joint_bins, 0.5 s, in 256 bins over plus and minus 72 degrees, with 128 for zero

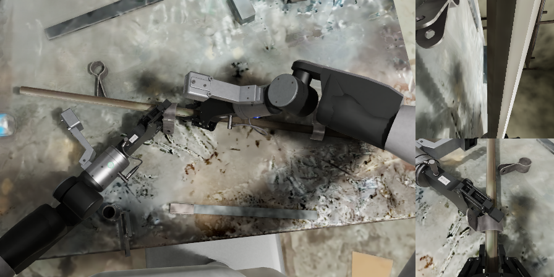R joints 69 49 -98 -100 56 17 21, 408 2 54, 17 73 -66, 97 -22 0, 20. L joints -14 53 60 -102 -131 -1 -16, 422 59 51, 67 -73 -15, 9 -12 99, 36. Camera 139 -37 873, 24 1 -97, -10 -99 -4

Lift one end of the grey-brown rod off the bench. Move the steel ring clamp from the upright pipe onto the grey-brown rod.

128 128 128 128 128 128 128 0 132 125 124 128 131 128 130 0
